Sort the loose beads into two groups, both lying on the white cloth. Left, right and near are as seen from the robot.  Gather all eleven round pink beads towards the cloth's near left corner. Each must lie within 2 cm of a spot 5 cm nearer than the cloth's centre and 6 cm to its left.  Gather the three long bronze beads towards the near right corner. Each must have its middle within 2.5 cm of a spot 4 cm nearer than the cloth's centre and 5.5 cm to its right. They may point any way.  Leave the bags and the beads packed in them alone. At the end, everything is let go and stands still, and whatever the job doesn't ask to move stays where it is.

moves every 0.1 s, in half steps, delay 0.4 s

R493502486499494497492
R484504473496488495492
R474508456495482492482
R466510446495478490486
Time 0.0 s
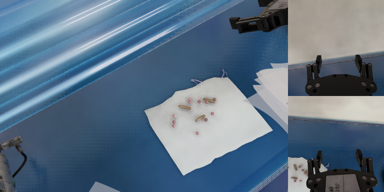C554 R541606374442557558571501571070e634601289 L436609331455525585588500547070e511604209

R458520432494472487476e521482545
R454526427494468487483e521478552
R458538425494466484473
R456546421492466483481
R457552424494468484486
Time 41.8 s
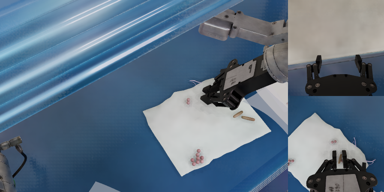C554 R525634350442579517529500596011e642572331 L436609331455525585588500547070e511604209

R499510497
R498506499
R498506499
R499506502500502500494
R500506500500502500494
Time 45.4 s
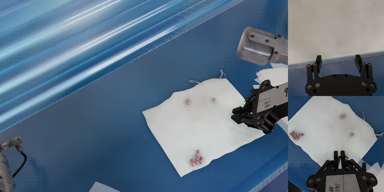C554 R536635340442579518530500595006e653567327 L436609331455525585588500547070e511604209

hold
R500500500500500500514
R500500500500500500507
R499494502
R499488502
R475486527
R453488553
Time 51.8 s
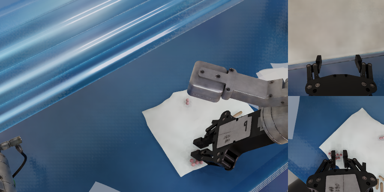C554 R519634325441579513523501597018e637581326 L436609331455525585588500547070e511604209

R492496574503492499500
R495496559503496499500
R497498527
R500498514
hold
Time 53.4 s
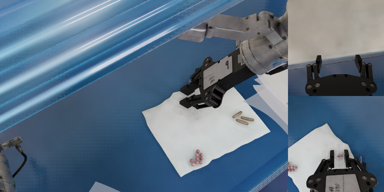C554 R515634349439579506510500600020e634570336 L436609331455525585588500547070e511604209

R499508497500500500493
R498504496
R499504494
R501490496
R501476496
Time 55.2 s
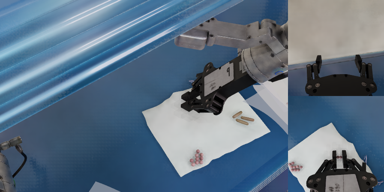C554 R516633344440579508511498599012e635572335 L436609331455525585588500547070e511604209

R497506446
R501508472
R501508484
R500506493
R501504496
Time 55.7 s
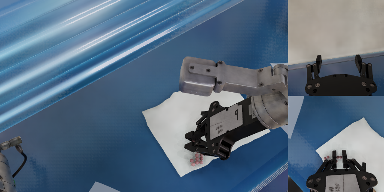C554 R516634326439579508511498599012e635577330 L436609331455525585588500547070e511604209

R499504497
R499504497
R499504497
hold
hold
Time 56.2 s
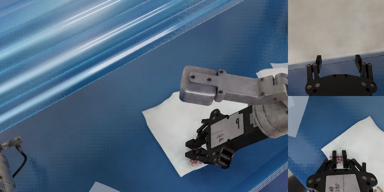C554 R516635323439579507510499599012e635579329 L436609331455525585588500547070e511604209

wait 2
R500500500500500500508
R500498500500500500508
R503494502500500500505
R505490503
R520470520499500502511
R534452536499500502511
R547444560503502502525
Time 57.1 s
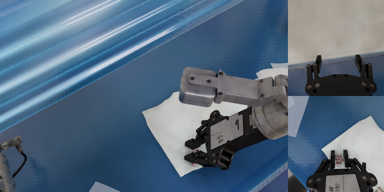C554 R516635323439579507510499599018e636578329 L436609331455525585588500547070e511604209

R554446564502502504519
R559454567502502504527
R557458566502502504518
R544468553502502501517
R533476541502502501509
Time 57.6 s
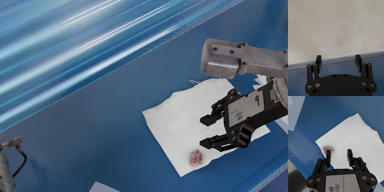C554 R523627329438579505509501600039e643571331 L436609331455525585588500547070e511604209

R515486522502500501505
R507494512
R499496504
R499498504
R499498504
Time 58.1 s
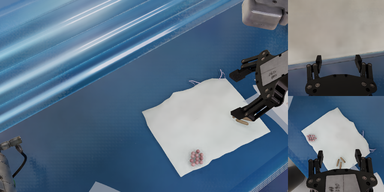C554 R534619340437577505510502600068e655558331 L436609331455525585588500547070e511604209

R501496503
hold
hold
hold
hold
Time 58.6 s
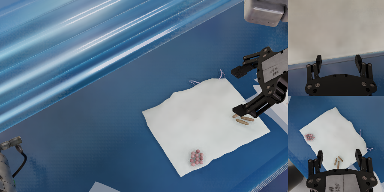C554 R534619341437577506510501600068e655557331 L436609331455525585588500547070e511604209

hold
hold
hold
hold
hold
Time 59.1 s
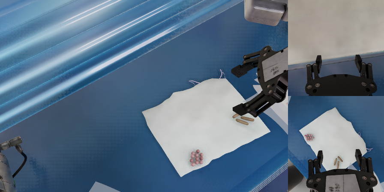C554 R534619341437577506510501600068e655557331 L436609331455525585588500547070e511604209

hold
hold
hold
hold
hold
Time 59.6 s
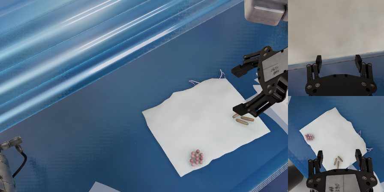C554 R534619341437577506510501600068e655557331 L436609331455525585588500547070e511604209

done
